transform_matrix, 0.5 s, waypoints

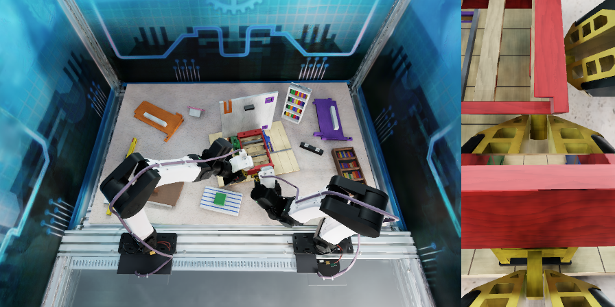R 232 -104 34, 84 18 -52, 22 -98 1, 10. L 247 -36 57, 15 -69 -71, -98 -22 1, 11. Camera -152 -7 942, 48 2 -88, 0 -100 -2
right matrix: 0.501 0.216 0.838 0.232 0.119 -0.976 0.180 -0.104 0.857 0.010 -0.515 0.034; gripper: 0.010
left matrix: 0.164 -0.975 0.147 0.247 -0.691 -0.220 -0.688 -0.036 0.704 0.011 -0.711 0.057; gripper: 0.011

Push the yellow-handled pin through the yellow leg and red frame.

right gripper: 0.023
left matrix: 0.164 -0.976 0.142 0.247 -0.692 -0.217 -0.688 -0.036 0.703 0.015 -0.711 0.058; gripper: 0.023
